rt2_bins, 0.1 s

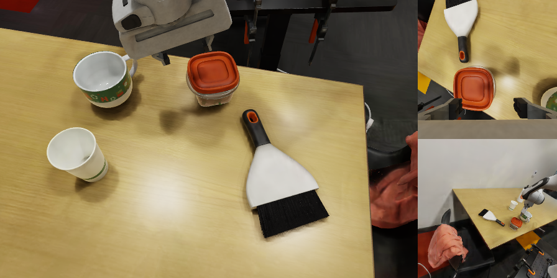R 454 -294 156, -4 20 -98, 19 -96 -20, 75. Camera 862 -252 552, -47 0 -89, 2 100 -1

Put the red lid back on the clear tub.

0 128 128 134 128 128 128 0
